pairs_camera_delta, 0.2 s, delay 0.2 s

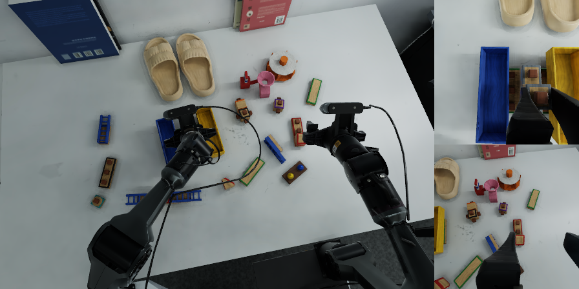R 272 -50 763, -1 -43 90, 100 -2 0, 67. L -84 -35 886, -16 -20 97, 96 -25 11, 31. Camera 930, 0 -29 -96

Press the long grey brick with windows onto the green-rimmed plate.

R: position x=+0 y=+0 z=+0 grip=+1 | L: position x=-1 y=+1 z=+4 rotation rx=+0.1 ry=+0.0 rz=-0.1 grip=-13
